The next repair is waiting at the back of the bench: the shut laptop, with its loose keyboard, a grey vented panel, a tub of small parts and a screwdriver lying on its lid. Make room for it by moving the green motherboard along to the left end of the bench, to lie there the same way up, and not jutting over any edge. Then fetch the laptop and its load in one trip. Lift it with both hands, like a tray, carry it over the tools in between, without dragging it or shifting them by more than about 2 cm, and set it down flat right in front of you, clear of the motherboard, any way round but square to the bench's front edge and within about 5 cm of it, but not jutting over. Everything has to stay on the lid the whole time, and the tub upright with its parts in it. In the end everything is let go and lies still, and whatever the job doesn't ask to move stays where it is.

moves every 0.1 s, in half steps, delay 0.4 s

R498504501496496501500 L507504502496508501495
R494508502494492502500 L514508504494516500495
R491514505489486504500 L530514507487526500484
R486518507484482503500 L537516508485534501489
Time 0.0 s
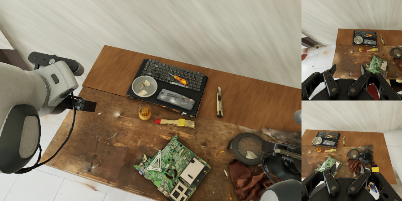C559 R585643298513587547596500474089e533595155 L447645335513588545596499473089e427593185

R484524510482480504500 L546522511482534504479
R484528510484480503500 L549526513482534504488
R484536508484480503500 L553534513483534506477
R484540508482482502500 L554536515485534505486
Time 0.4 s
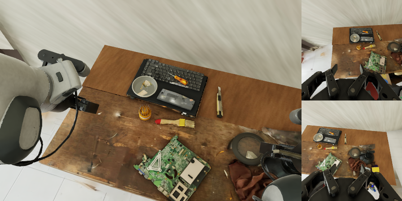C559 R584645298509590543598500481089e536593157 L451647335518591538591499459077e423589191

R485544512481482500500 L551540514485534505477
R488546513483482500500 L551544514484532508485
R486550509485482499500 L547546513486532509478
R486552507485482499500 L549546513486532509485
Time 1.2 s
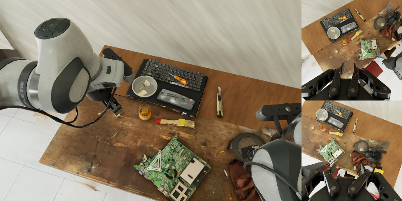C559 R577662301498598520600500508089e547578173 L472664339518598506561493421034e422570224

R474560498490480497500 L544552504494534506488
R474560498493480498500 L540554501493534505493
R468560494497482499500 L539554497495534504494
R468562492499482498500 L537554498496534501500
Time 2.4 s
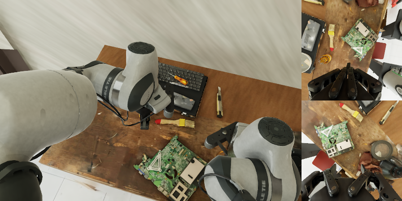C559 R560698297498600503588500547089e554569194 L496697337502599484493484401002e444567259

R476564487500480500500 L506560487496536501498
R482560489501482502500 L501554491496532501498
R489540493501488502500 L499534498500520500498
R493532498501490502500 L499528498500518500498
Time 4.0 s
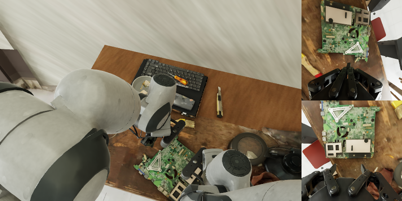C559 R548729290497600502568501574089e552567228 L500725331489597480438478425002e460575275

hold
hold
hold
hold
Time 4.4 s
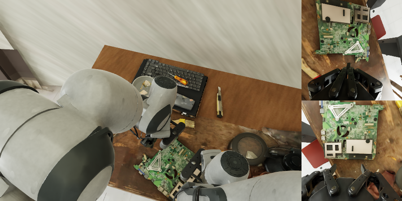C559 R548731290496600502566501575089e550567232 L499727331488597481436477427002e461576276

hold
hold
hold
hold
R501508497 L501508497
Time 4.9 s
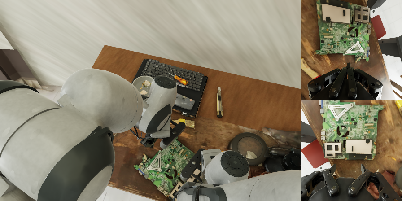C559 R548731290496600502566501575089e550568233 L500727331488597480436477427002e462576276

R502516495 L501516497
R502520495 L503522497500502500498
R501518497 L503520497
R500514500 L503514497
R499514498 L504514499
R498516501 L504516499
R498514501 L503516497
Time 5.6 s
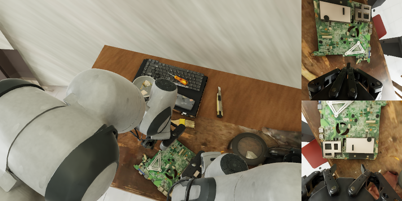C559 R549734289497600502566500575089e546569237 L500730331488597480435477427002e463577278

R499510503 L501510497
R499506503 L502504499
R497504503 L503504497
R495504504 L503506497
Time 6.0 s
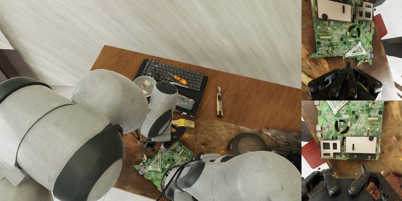C559 R549737289497600502566500575089e542571242 L501734330488597480435477428002e465578280

R495506504 L503506497
R496506501 L502504499
R499506503 L502504499
R501504502 L500506500
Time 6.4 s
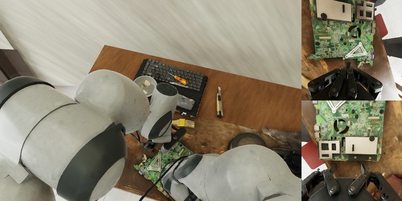C559 R548739289497600502566501575089e540572245 L501735330488597480435477428002e465579280

R500504500 L500506500
L500506500
L500506500
L500506500
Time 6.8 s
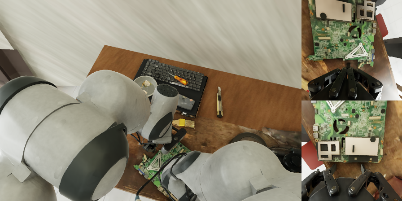C559 R548740289497600502566500575089e539573247 L501736330488597480435477428002e466580281

L500506500
L500506500
L500506500
L500506500
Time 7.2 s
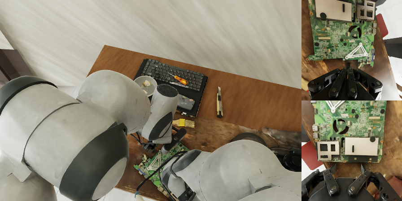C559 R548740290497600503566500575089e539573248 L501736330488597480435477428002e466580281

L500506500
R498498501 L502500499
R498494501 L501494497
R492496503 L506496494
R489498504 L509498490
R489500506 L507500491
R491500505 L504498494
R492500503 L502498495
R493500505 L504498494
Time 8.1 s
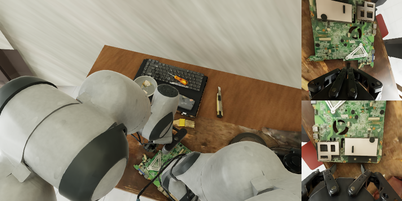C559 R548739290497600502566500575089e539573247 L502736329488597480435477428002e466579280

R493500505 L504498494
R493500505 L504498494
R490500508 L506498492
R487500511 L509498489
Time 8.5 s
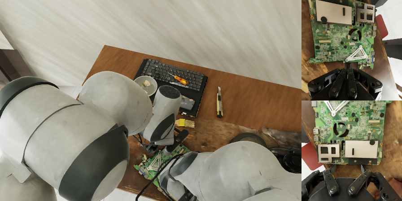C559 R546739291497600503566500575089e539573247 L503736328488597480435477428002e466579280

R490494508 L506494492
R491488505 L504488494
R489472506 L504474494
R489460506 L504462492
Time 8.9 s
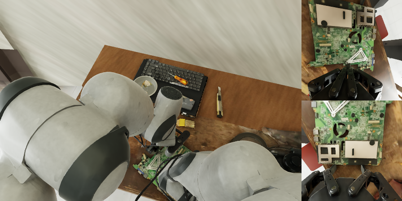C559 R546739292497600502566500575089e539573247 L504736327488597480435477428002e467579280

R489460504 L504462492
R491470499 L504470492
R502488493 L497488497
R501496497 L496496499
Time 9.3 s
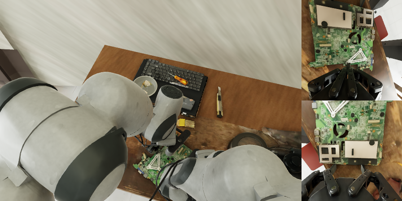C559 R546737293497600502566500575089e540571244 L505733327488597480435477427002e466578279

hold
hold
hold
hold
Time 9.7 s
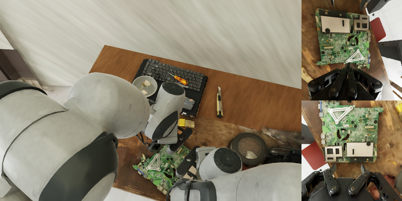C559 R545732293497600503566500575089e548568235 L505728326488597480435478428002e463576276

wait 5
R503500497 L492500507503500501498
R506500494 L482500515
R510508492 L475508519503498501498
R510514492 L477516519
R507526495 L487530511
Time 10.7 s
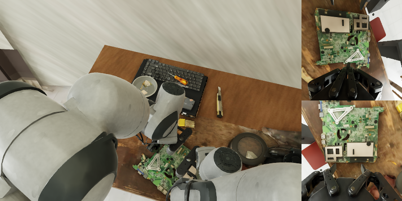C559 R545732293497600502566501575089e548568235 L505728326488597480435477427002e463576275

R501534502 L499536504
R499526504e458518544 L504526501
R503520503 L505514502
R504512501 L503510501
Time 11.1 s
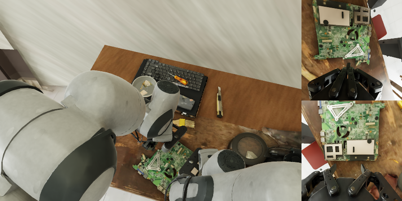C559 R546734291496600502566501575089e546569237 L500730330487597482436478426002e463576277

R502510499 L503512501
R503510501 L503512501
R499504504 L506506500
R498500507 L509502497
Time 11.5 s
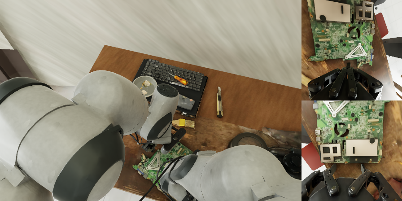C559 R546738291496600502566501575089e538572245 L500734330487597482436478427002e465578279

R498500507 L511502494
R497500503 L509502495
R498502505 L508502497
R496502506 L508502497
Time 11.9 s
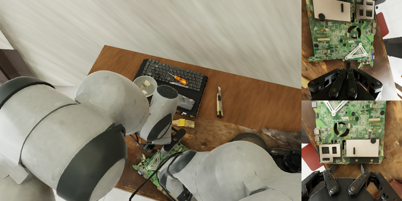C559 R545739292496600502566501575089e537573247 L500735330487597482436478427002e465579280

R498502505 L507502495
R498500505 L509502495
R498500505 L509502495
R496500506 L509502495
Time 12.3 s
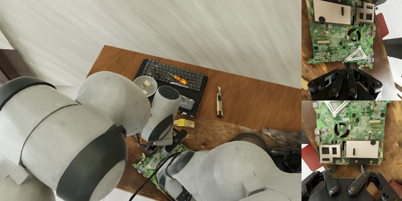C559 R544739292496600502566501575089e537573247 L501735329487597482436478427002e466579280

R496500506 L509502495
R493500509 L510502492
R493500509 L510502492
R493500509 L510502492
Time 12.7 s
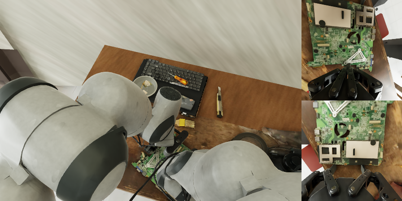C559 R544739293496600502566501575089e537573247 L502735328487597482436478427002e466579280

R493500509 L510502492
R493500509 L510502492
R493500509 L510502492
R493500509 L510502492
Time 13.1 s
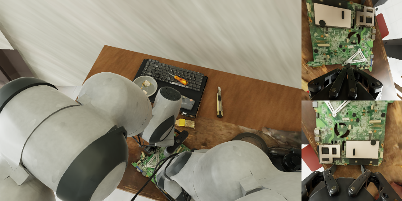C559 R544739293496600502566501575089e536573247 L502735328487597482436478427002e466579280

R493500509 L510502492
R493500509 L510502492
R491500511 L512502492
R489500512 L513502489
R486500515 L515502488
R484498516 L517502488
R484496516 L516498486
R484492516 L516494486
R484486516 L516488486
R484478516 L516484486
R484470516 L516478486
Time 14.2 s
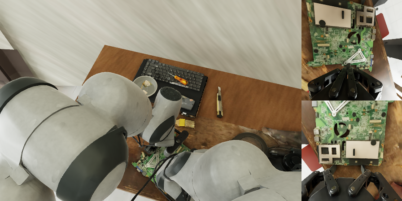C559 R544740293497600502566501575089e536573247 L502735328486597482436478426002e466579279

R484466516 L516474486
R484466516 L516472486
R484468516 L517476483
R486480515 L517488483
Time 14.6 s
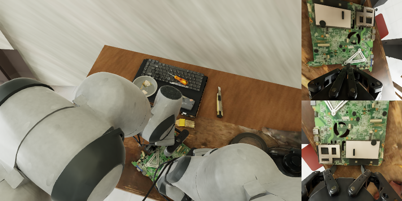C559 R544738293497600501566501575089e538572245 L502733328487598482436478426002e465578278

R486488515 L518498485
R486494515 L518502485
R487494517 L518502485
R487494517 L519502487
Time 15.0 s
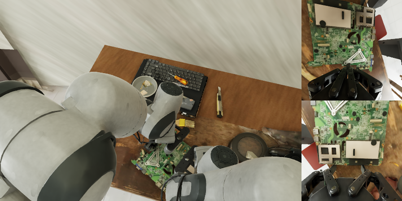C559 R544733293497600501566501575089e544569238 L502728328486598482436478426002e462576276

R487492517 L519502487
R487492517 L517502488
R487492517 L519502487
R487492517 L519502487
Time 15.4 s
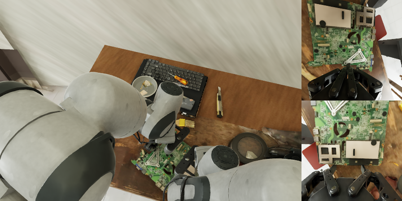C559 R544733293497600501566502575089e546569237 L502728328486597482436478426002e462576275

R487492517 L519502487
R476492523504496501500 L507502489
R467492526504494501500 L495502491498498501498
R444494539504492501500 L470500498499494498498
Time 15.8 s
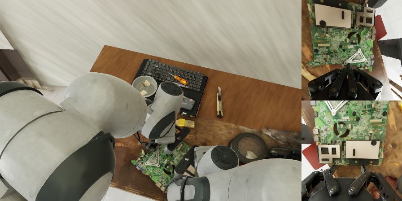C559 R544733293497600501566502575089e545569237 L502728328486597482436478426002e462576275

R430494543504492501500 L454498503499490498498
R423494546503490501500 L449496505499490496498
R425494545503490501500 L453500504499492496498
R427494545503490501500 L455500505499492498498
R423494546504490501500 L451500504499492498498
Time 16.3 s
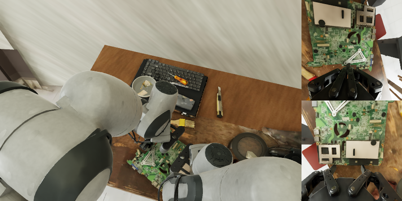C559 R538733296497600501563501577089e543569238 L496728329486597482439477424002e460575275

R420494545503490501500 L451498504499492498498
R422494544503490501500 L453498506501492496498
R420494545503490501500 L453500506501492496498
R418492543504492501500 L451500506499492498498
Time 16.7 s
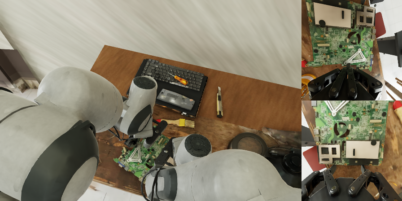C559 R526733302497600501558501582089e536571241 L481728332487597481444477420002e455574275

R418492543503492501500 L451500506499492498498
R418492543503490501500 L453500506499492498498
R418494545503488503500 L453500506499492496498
R416494544505490502500 L451500506499492498498
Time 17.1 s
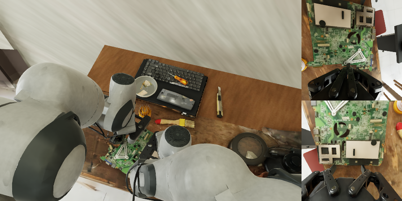C559 R514733308497600501552501585089e529573244 L467728336489597481450478416002e450573275

R416494544503490503500 L454500508499492498498
R415494542503490501500 L454500508499492498498
R414494545503490501500 L453502510499492496498
R413492543504490501500e475520519 L453504510497492497498
